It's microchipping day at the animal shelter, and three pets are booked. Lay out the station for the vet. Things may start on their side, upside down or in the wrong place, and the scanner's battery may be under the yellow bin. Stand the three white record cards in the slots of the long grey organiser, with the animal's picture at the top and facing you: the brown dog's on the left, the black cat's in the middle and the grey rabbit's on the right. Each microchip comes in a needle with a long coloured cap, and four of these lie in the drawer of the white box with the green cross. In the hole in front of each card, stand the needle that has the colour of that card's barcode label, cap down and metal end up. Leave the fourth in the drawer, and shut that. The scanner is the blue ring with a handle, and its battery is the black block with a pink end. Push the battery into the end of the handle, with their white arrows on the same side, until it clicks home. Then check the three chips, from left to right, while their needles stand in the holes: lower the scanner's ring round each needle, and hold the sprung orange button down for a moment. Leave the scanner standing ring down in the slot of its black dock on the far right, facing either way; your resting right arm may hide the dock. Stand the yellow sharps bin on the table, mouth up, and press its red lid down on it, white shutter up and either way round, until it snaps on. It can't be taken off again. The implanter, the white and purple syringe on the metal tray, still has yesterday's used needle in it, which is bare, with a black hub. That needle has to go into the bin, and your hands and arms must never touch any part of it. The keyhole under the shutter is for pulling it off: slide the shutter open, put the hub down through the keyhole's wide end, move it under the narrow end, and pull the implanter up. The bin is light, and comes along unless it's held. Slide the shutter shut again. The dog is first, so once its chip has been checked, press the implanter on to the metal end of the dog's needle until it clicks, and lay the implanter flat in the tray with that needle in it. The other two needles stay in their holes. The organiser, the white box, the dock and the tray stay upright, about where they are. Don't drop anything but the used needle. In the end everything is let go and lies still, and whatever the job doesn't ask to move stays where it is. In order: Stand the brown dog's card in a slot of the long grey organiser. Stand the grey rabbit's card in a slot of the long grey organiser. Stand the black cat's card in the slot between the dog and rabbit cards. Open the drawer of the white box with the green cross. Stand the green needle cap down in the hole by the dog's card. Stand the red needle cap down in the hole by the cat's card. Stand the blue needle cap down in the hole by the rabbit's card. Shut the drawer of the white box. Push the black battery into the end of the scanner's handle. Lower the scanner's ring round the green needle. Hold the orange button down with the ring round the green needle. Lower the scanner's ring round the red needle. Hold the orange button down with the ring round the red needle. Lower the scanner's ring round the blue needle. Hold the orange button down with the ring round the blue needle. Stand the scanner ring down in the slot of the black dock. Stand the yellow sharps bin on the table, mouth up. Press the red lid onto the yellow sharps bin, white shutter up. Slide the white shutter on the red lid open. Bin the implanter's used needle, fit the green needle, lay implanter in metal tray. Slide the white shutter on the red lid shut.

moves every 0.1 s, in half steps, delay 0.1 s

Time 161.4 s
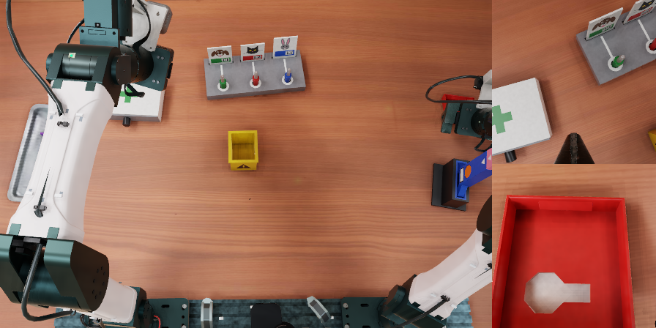C572 R619719347506590544599501485094 L459666350517582555595500470000

R491502511
R491498508
R491498508
R491500508
R490500505
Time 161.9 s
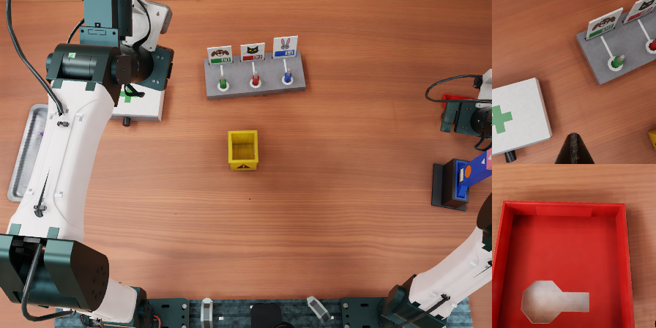C572 R619719348506589544599501485094 L459666350517582555595500470000

R492500504
R496502502
hold
hold
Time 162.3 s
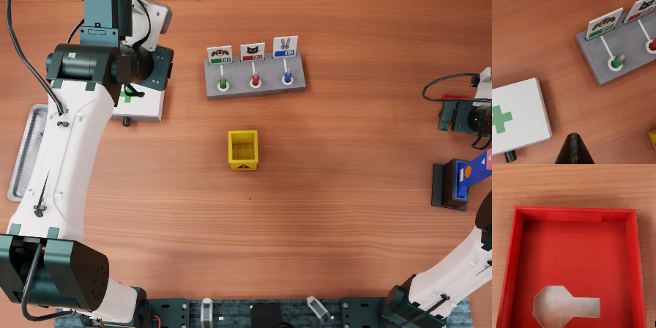C572 R618719349506589545599501485094 L459666350517582555595500470000

hold
hold
hold
hold
R500502497501500498461 L519512493498510499540
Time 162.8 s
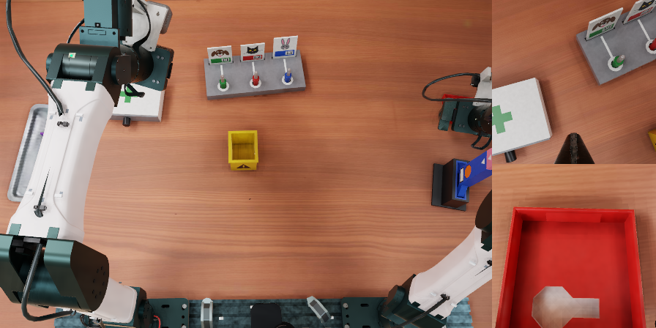C572 R618719349506589545599501485094 L459666350517582555595500470000

R500502497501500498461 L538522483498520496540
R500484497501500498482 L583542470502548488540
R498464499501500498489 L626550460507572482540
R498442499501498498489 L666552452515596476540
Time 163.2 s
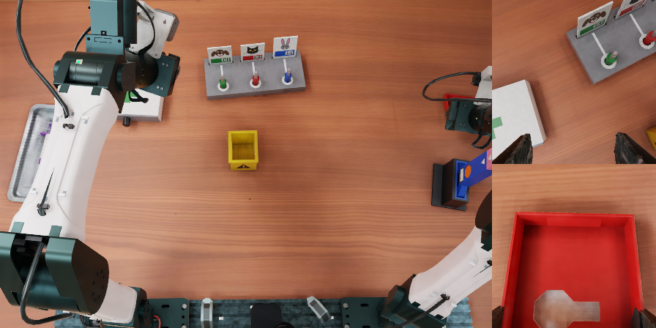C572 R619719349507589545599500485068 L466672349527580554590499457067

R502418501503498497489 L686552448520610470528
R496410505506500500490 L692548443527616465513
R492406512512500502490 L695548440529618462500
R460412510512506520490 L675554439527608465500
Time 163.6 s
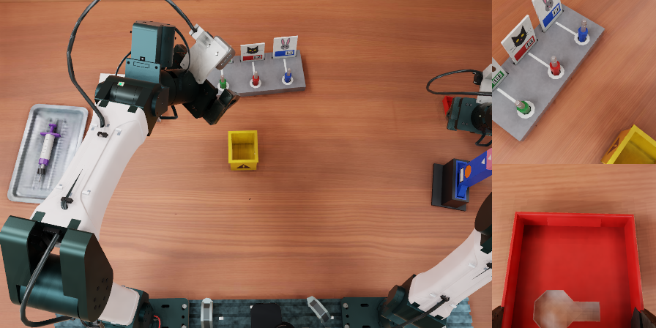C572 R617713347504591541599502484068 L493677345563564543556501417095

R428422507510510537490 L654552439523598467500
R385424505504518564490 L615534445519578471500
R359420506500526581490 L590522453516562475500
R342416508491536592490 L564510462512546479500
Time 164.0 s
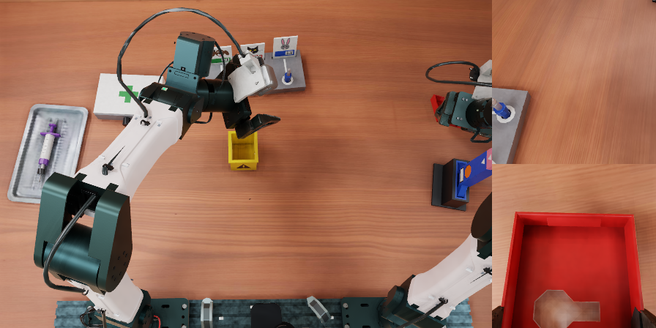C572 R602709344483593534593526475068 L512683340584550521520508402095

R334416504481540597490 L548508468507536482500
R333414503468544596490 L532510475502526488500
R334420498458544596490 L522510480498518493500
R335426497445544593490 L519510484497514495500
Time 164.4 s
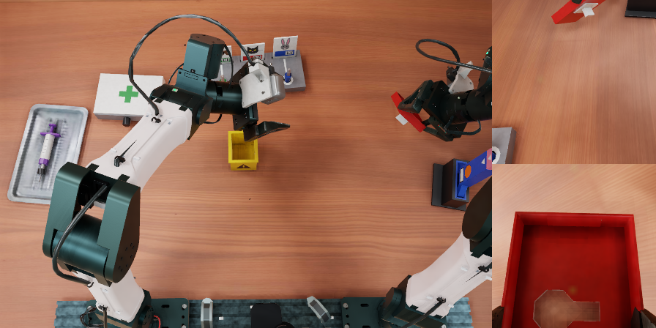C572 R577700342449583524567555451068 L516683338588545514510512401095

R337436491434542591490 L517510486497512495500
R342440489423540584490 L517510486495510496500
R346436490416538581490 L516510487495510496500
R363434492418536572490 L513508490495508496500
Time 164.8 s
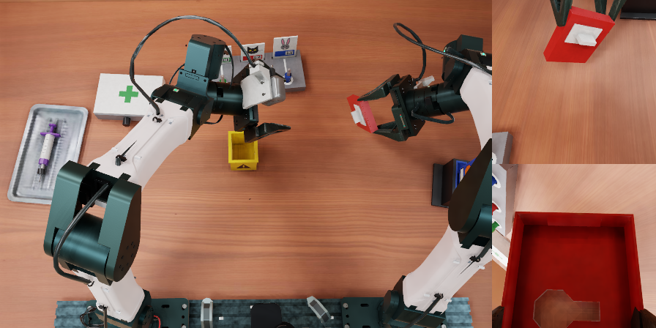C572 R551695338423564507534550420068 L518684337589544512507512401095

R379434495419534565490 L510502495497506497500
R409440496432528553490 L504498498
R430446499443522543490 L503494500
R455456501456518533490 L502494501
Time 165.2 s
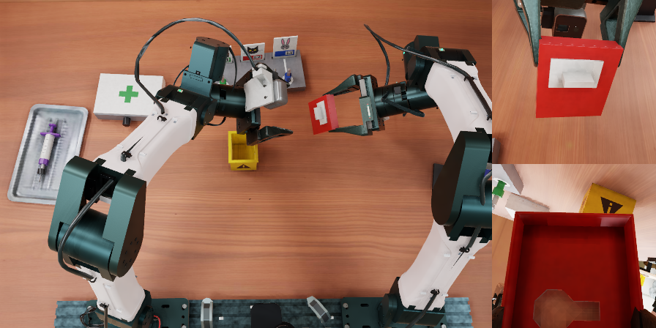C572 R536690337411546499515527405068 L518685336590543509505510401095

R469464503467514527490 L500496503
R482472503479510519490
R489478504487506515490
R493484502495504512490
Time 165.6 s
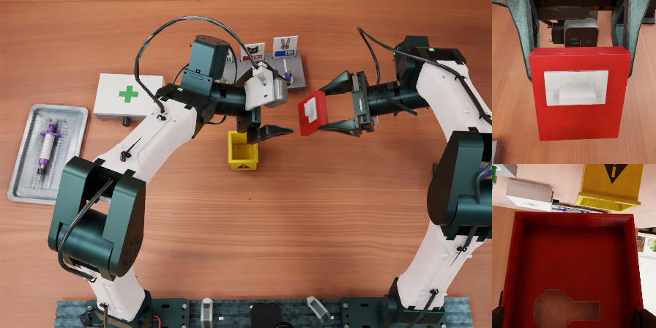C572 R531687337407538498507511401068 L519684336590543509505510401095

R495486503498502512490
R496486502499502510490
R496486502499500510490
R497488500499500507490
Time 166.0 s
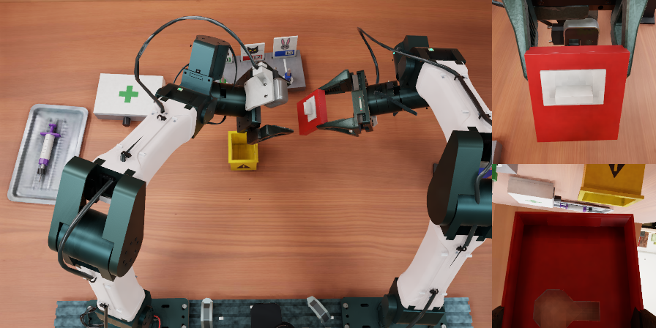C572 R531686337407535498506511401068 L519684336590543509505510401095

R497492503
R499492502
R499494502
R500496503
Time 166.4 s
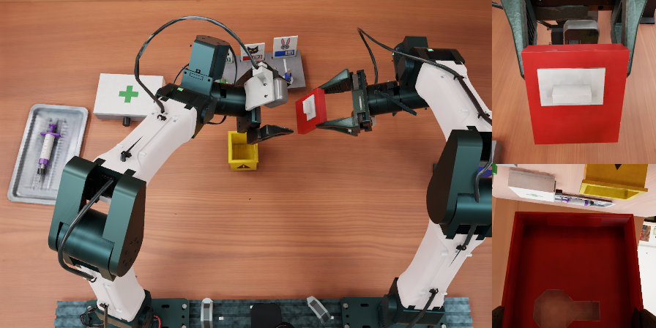C572 R531685337406533498505510401068 L519684336590543509505510401095

R502496501
hold
hold
hold
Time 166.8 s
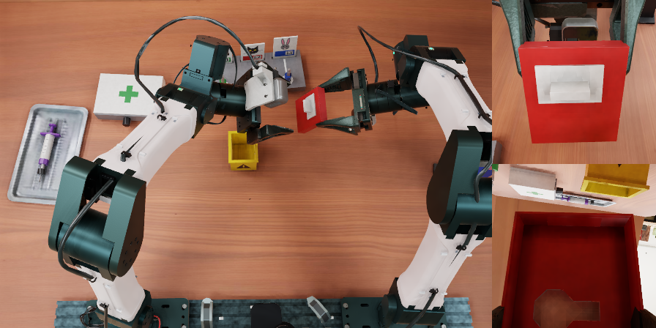C572 R531685337406533498506511401068 L519684336590543509505510401095

L517508499
L534516497500498503500
L544520501
L540524505496494505500
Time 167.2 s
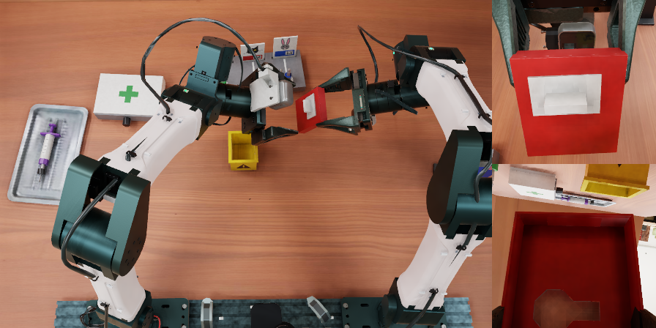C572 R531685337406533498506511401068 L523685335590543507502512401095

L529522512496492505500
L525516516499492502500
L523508517502492501500
L520506514500492500500
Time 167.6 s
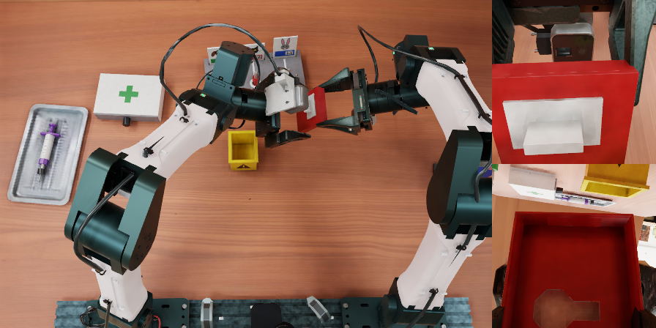C572 R531685337406533498506511401068 L528688336590544507503511401095

L511504512499492502500
L504502511499494502500
L501500511
L501500508
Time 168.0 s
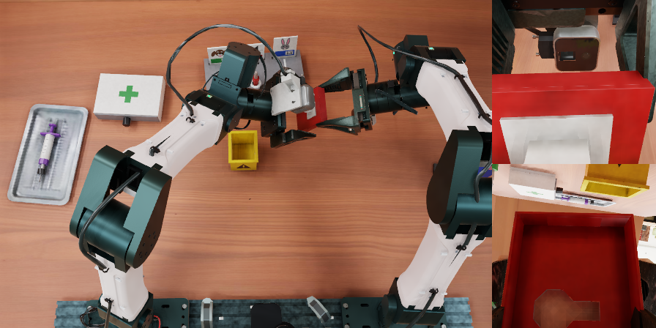C572 R531685337406533498506511401068 L530689336589544508504511401095

L499500507
L498500506
L499500504
L499500504
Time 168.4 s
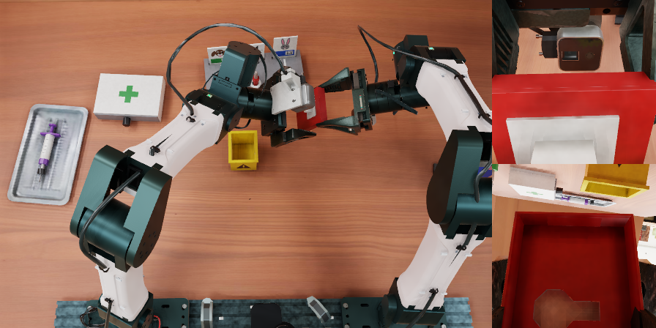C572 R531685337406533498506511401068 L530689337589545509505511401095

hold
hold
hold
L500498500501500498461
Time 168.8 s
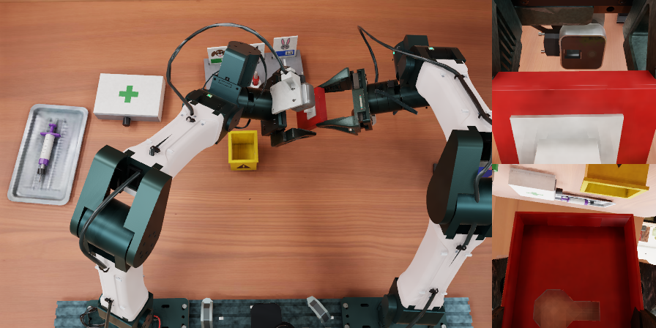C572 R531685337406534498506511401068 L530689337589545510506510401095

L500498500501500498461
L500500500500500500481
L498502499500500500489
L498502499500500500489
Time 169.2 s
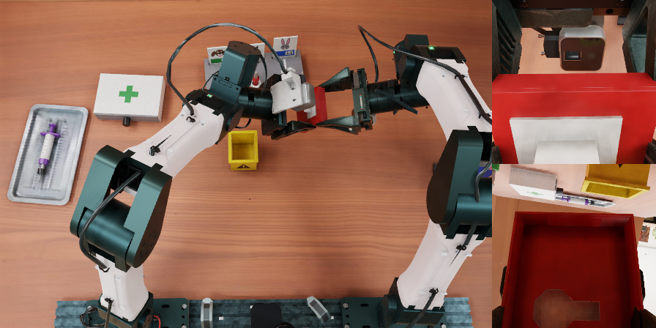C572 R531685337406534498506511401068 L530689337589544510506511401068

L498502499500500500489
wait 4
R498502499499500502523
R498502499499500502523
R498502499500500500515 L498504499
L497504497
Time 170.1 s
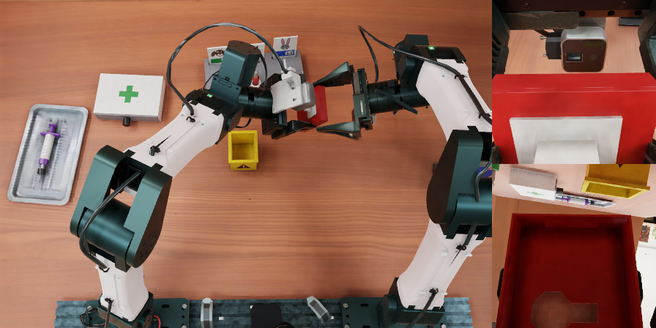C572 R531685337406534498506511401089 L530689338589544510506512401068

L497504497
L497504497
R525496505500502500500 L498504499
R548490512500504500500 L498504499
R561484515506502500500 L498504499
R568478516515502497500 L498502499
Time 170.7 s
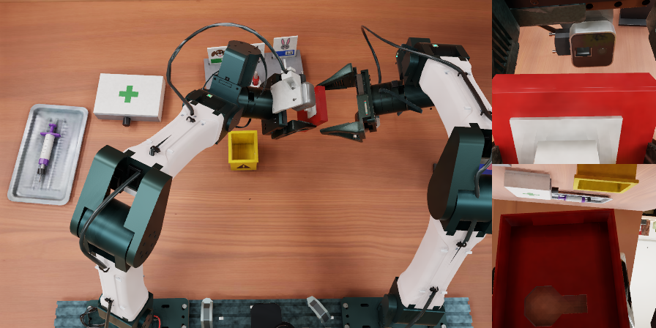C572 R534684336405533497504504400090 L530689338589544510506512401068

R552482507518496497500
R536486501518494497500 L500502497
R521496502517494496500 L484498494488488505490
R513500503514496496500 L468494489477476509490
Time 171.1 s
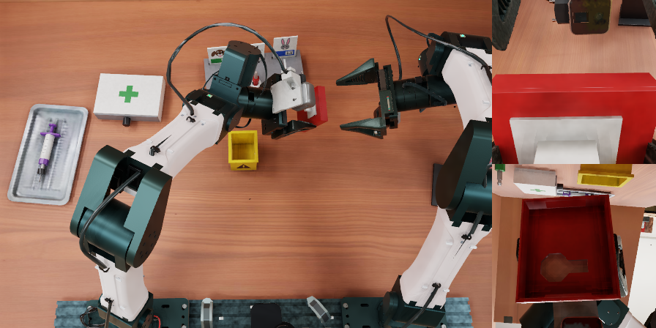C572 R541681337405532498504506400090 L530689337589544510506511401068

R509500505511498496500 L448492485455454517490
R506498505508498496500 L436472485445438522490
R507498504507498498500 L428462492441422523490
R509498505507498498500 L426470495441412526490
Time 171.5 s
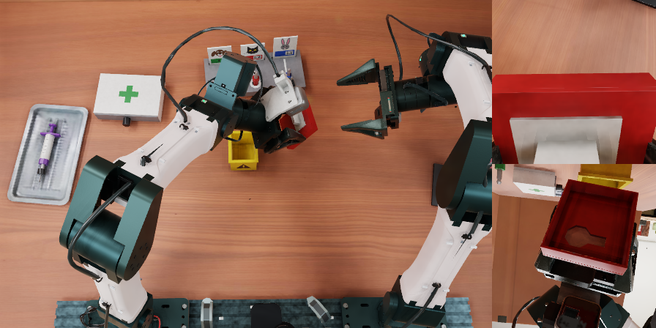C572 R542681337405533498505509400090 L523694332580559512526484405068

R506500505 L419484494440402528490
R505500504 L414494493442396532490
L407496495448388534490
L406494497455382535490
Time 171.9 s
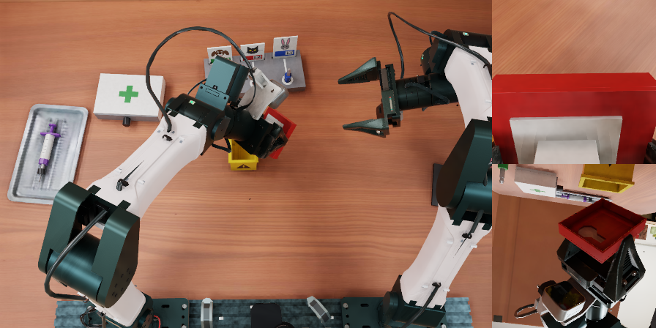C572 R542681337406533498506512401090 L507696326554583517574463444068

L419494502470392532490
L431494510481404531490
L453498515492432525490
L472504521497454519490
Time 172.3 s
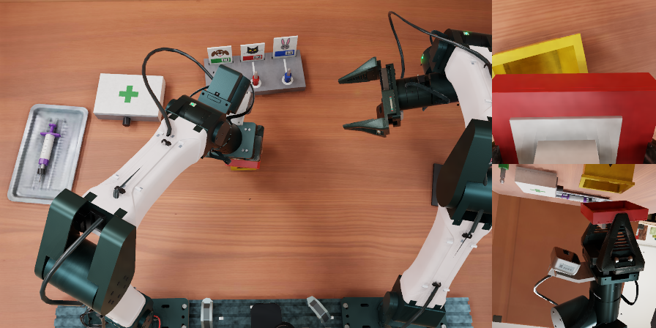C572 R542681337406533498506511401090 L495702322527595516596474491068

L489506522500472513490
L497508519499484510490
L501498517503492505490
L504484519509496502490
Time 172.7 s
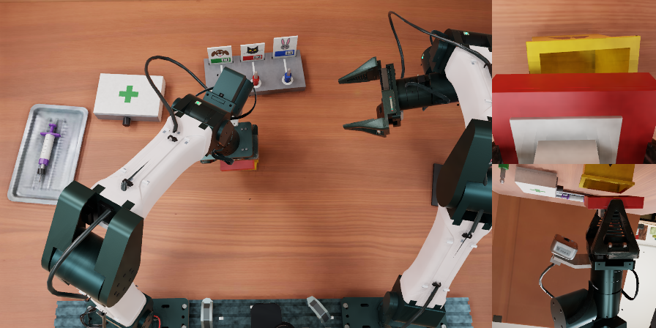C572 R542681337406533498506511401090 L493706322520597514598480502068

L507480519510498501490
L507480519510498501490
L507480519510498501490
L507480519510498501490
L506480518507498501490
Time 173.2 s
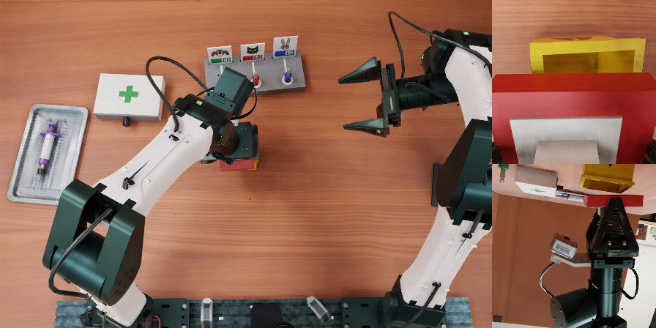C572 R542681337406533498506511401090 L493706322519597515598480503068

L504486514
L502492507
hold
hold
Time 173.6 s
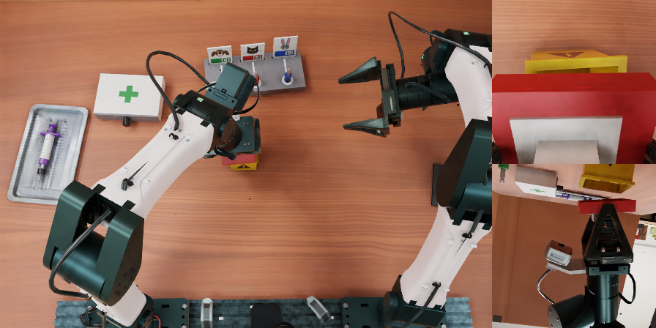C572 R542681337406533498506511401090 L494703325519596518598480503068

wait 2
L500510497
L500516497496500502490
L500524494495500503490
L500528494492500504490
L504522501495502503490
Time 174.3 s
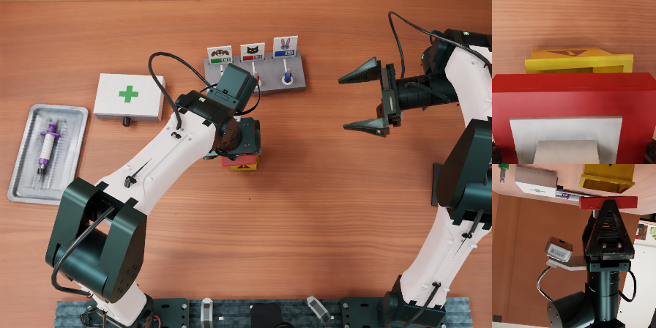C572 R542681337406533498506511401090 L494706324518597516598481503068

L509514508
L515504513500502497490
L519498518502502494490
L517500517498502499490
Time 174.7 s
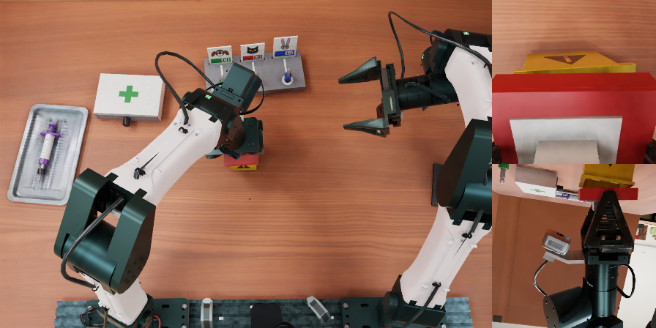C572 R542681337406533498506511401090 L495707326518597515598482503068

L517504517495502503490
L515508513491502508490
L512510510489502509490
L511510509490500512490
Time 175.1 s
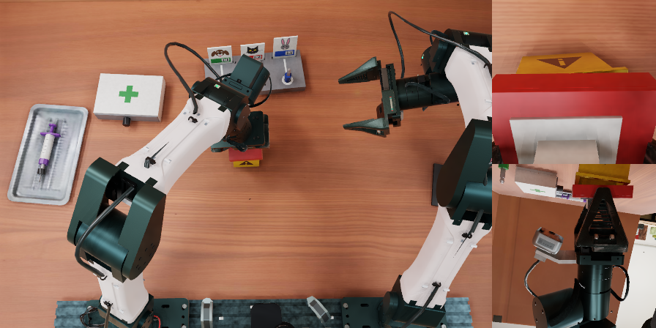C572 R542681337406533498506511401090 L497707328515598511599485503068

L508510509488500514490
L506512508490500512490
L504514508490498512490
L502514507491498511490
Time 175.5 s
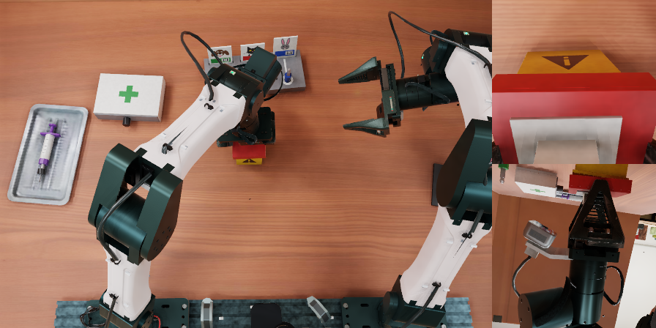C572 R542681337406533498506511401090 L499709329507600504600493503068

L503514505494498510490
L500522500492500509490
L497528495491500511490
L492540488488500508490
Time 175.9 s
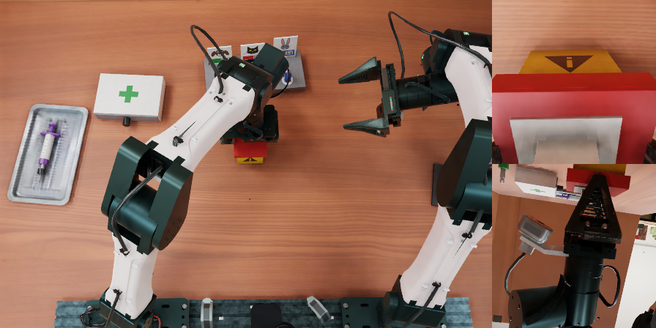C572 R542681337406533498506511401090 L500710330503600501600497504068

L487550481487500510490
L484548479487498510490
L484548476488498508490
L485546477488500508490
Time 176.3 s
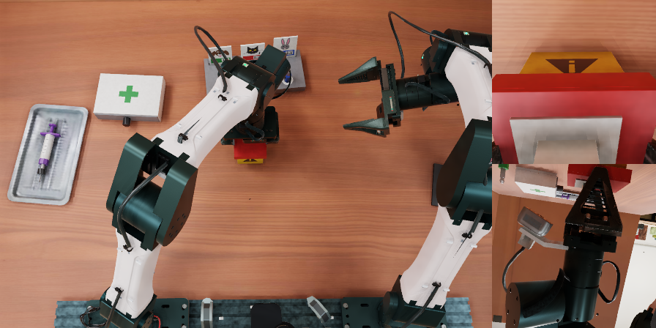C572 R542681337406533498506511401090 L499711330501600499600499504068

L482546475485500508490
L482546475485500508490
L482546475485500508490
L484546476485500508490
L484546476485500508490
L485546477488500508490
L485546477488500508490
L484546476485500508490
L482546475485500508525
L484546476485500508525
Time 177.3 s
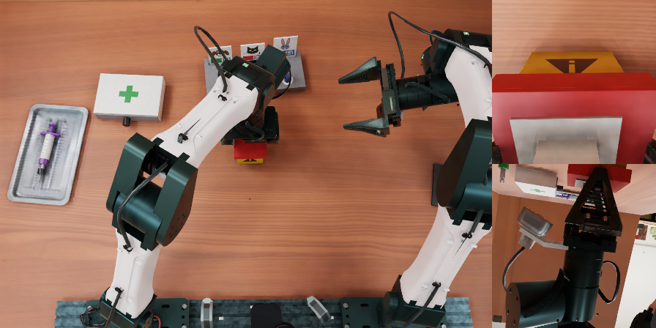C572 R542681337406533498506511401090 L499712330501600499600499504076

L485544477488500508516
L490520487495500503500
L495500496
L499494502
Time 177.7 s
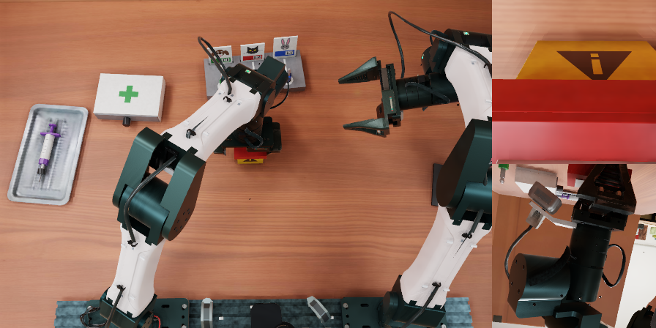C572 R542681337406533498506511401090 L497718326497600492600504504091

L507466514507500495500
L513440524513500490500
L518408534519498487500
L522380537522498487500
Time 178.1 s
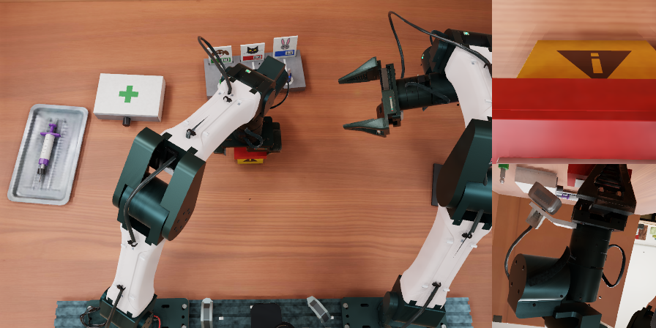C572 R542681337406533498506511401090 L498716327497600492600503504091

L518374528520502488500
L514382517516506490500
L507414504515532497500
L504440498519558503500
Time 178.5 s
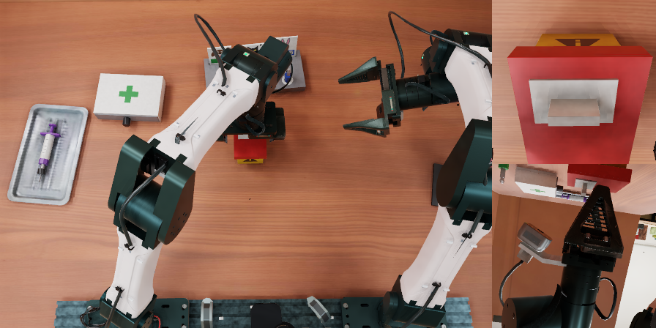C572 R542681337406533498506511401090 L499703329499600496600501501091

L502458494521588510500
L496466492521606518500
L494476495520618522500
L493480496519624527500
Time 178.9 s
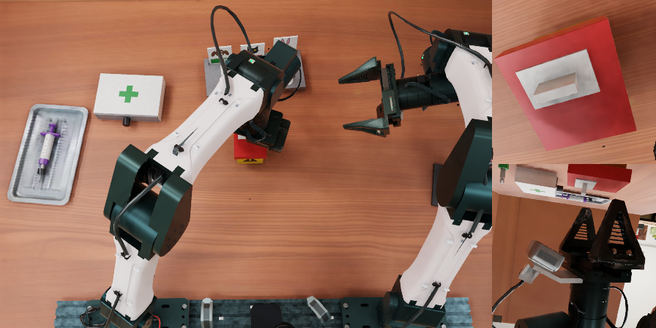C572 R542681337406533498506511401090 L499702327493600505590509457091

L490478499517628533500
L490476499516632537500
L492474504514620536500
L490472505513608534500
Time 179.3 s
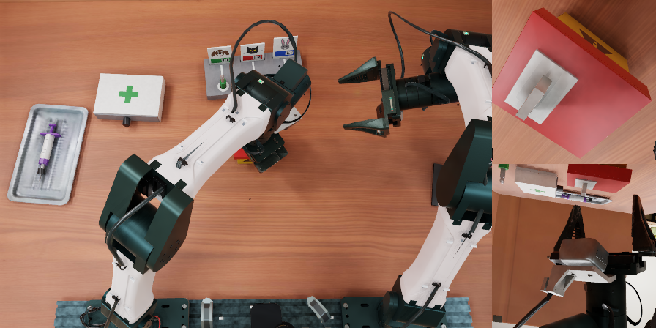C572 R542681337406533498506511401090 L499703326485598516553521418091

L492470509511584527500
L492470509509566523500
L498470509508542515500
L500472506508526506500
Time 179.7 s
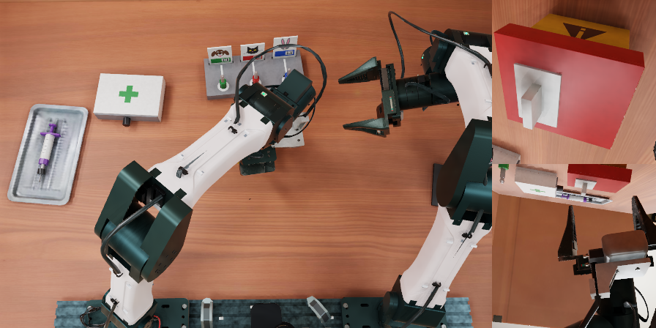C572 R542681337406533498506511401090 L497703326480595525510527404091

L502474504507514501500
L503474503507508498500
L503472503505506497500
L504472501507504495500
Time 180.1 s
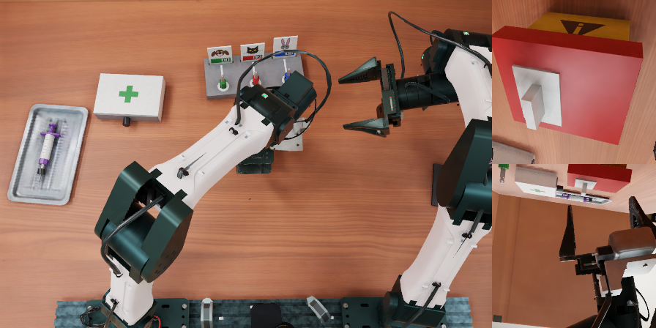C572 R542681337406533498506511401090 L497702327479594526505528404091

L504476501507504495500
L502486501
hold
L498506499
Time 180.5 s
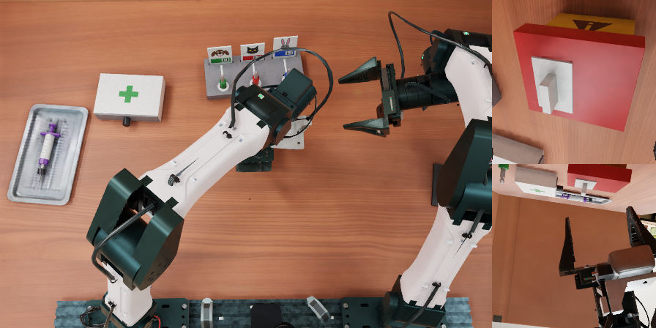C572 R542681337406533498506511401090 L497699327482594530503531405091

L500504500
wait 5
L497522500499498502491
L494540498497498503491
L493550496495500503495
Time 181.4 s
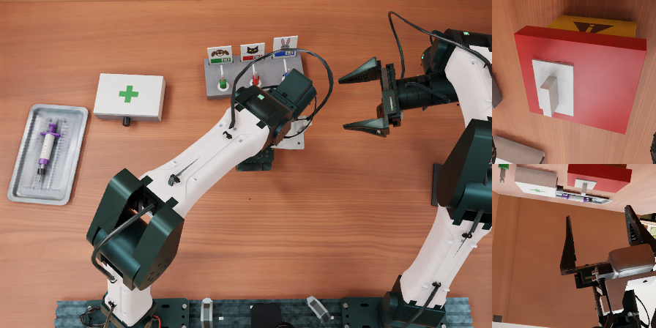C572 R542681337406533498506511401090 L498700327483594531504532405083

L493550496495500503500
L497544500
L496542499495498503500
L496536499495498503500
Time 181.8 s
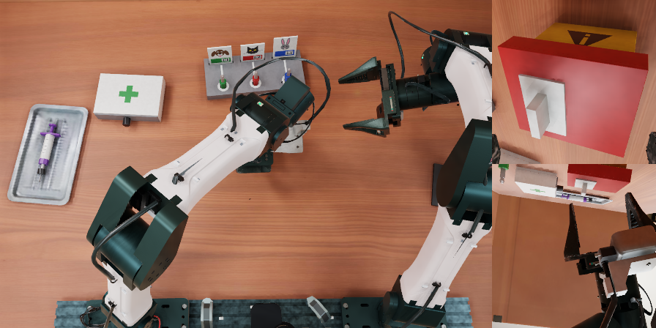C572 R542681337406533498506511401090 L498704327483593532504533406083

L494530498495498503500
L493526496493500505500
L493524496493500505500
L493524496493500505500
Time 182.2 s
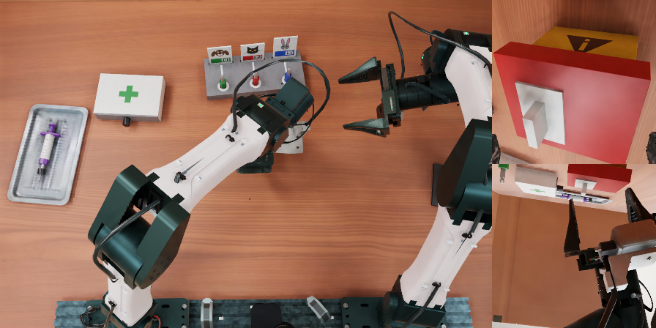C572 R542681337406533498506511401090 L498705328483593532504533406083

L493524496495498503500
L494520498495498503500
L497512497
hold
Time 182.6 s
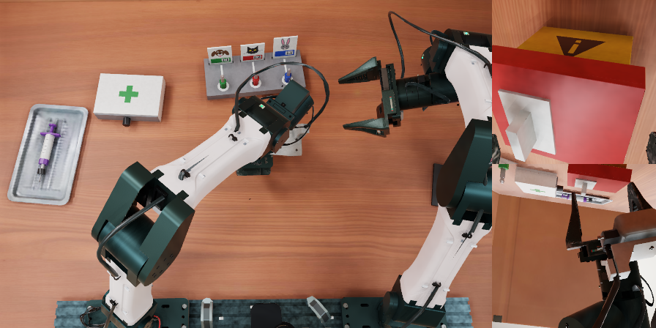C572 R542681337406533498506511401090 L497708327482594530503531405083

hold
hold
hold
L500498500500500500460
L500498500500500500460
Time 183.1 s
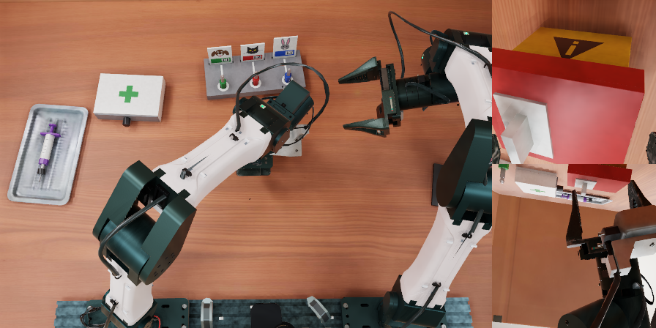C572 R542681337406533498506511401090 L497708327481594529503530405063

L502498501500500500465
L502498501500500500483
L502498501500500500492
hold
